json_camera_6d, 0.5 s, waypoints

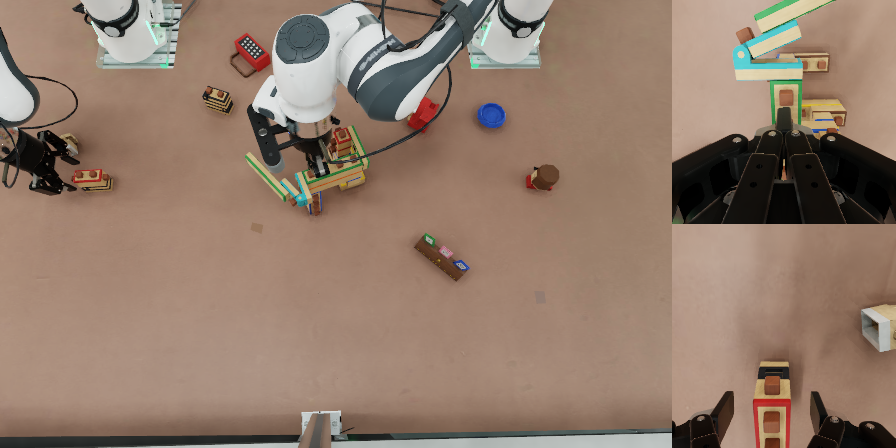R -625 -115 1065, 25 28 93, -6 -95 31, 66. L -45 -119 892, -1 32 95, -35 -89 30, 1. Camera 1050, 2 -32 -95
{"right": {"position": [-0.625, -0.115, 1.065], "rotation": [-0.967, 0.133, 0.218, -0.062, -0.950, 0.307], "gripper": 0.066}, "left": {"position": [-0.045, -0.119, 0.892], "rotation": [-0.937, 0.327, -0.120, -0.348, -0.889, 0.298], "gripper": 0.001}}

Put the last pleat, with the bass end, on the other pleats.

{"right": {"position": [-0.612, -0.102, 1.107], "rotation": [-0.966, 0.131, 0.221, -0.059, -0.949, 0.309], "gripper": 0.065}, "left": {"position": [-0.045, -0.119, 0.892], "rotation": [-0.937, 0.329, -0.120, -0.350, -0.888, 0.299], "gripper": 0.000}}
